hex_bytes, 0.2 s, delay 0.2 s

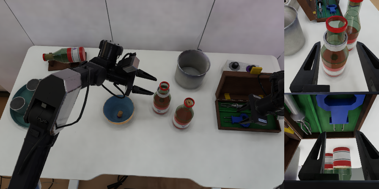R 373 734 305, -42 91 2, -6 0 -100, 44. L 32 625 374, 95 26 -19, -19 -1 -98, 55. Camera 790, 0 88 48, 100 0 0

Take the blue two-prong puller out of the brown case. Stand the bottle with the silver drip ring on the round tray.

8277FC85F8008048019048187EE8827FE7FD7FA71C
